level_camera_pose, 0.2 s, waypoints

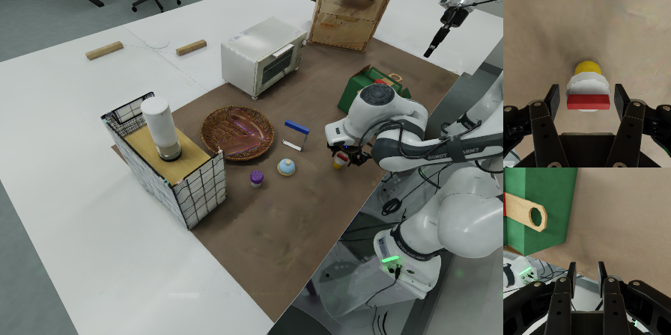R 759 493 953, -33 86 -38, 56 50 66, 26. L 368 667 522, 17 97 19, -76 0 65, 60. Camera 716, 5 82 57, 100 -6 0
R690623488467586462556550566026 L592667380517597519424500565060

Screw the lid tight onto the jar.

R685622483468587462556550566026 L592667381523594526424500565060
